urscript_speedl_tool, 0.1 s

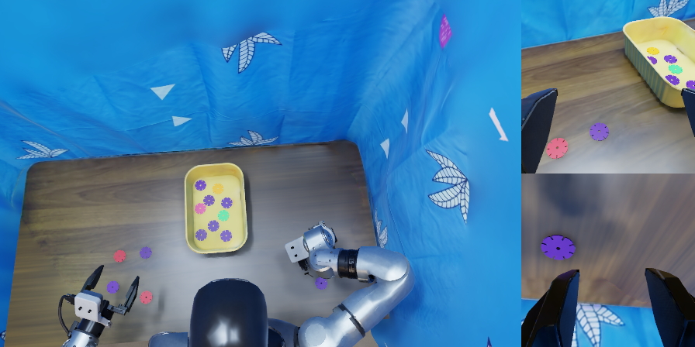R 151 1018 167, 23 96 18, -36 -9 93, 41. L -332 911 67, 29 27 92, 96 -2 -29, 82. Camera 1091, -1 95 32, 100 1 0

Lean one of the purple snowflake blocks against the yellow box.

speedl(in_tool([-0.029, -0.075, 0.081, 0.34, -0.29, 0.31]), a=5) # right
rq_move(122) # right
speedl(in_tool([0.000, 0.000, 0.000, 0.00, 0.00, 0.00]), a=5) # left
rq_move(0) # left
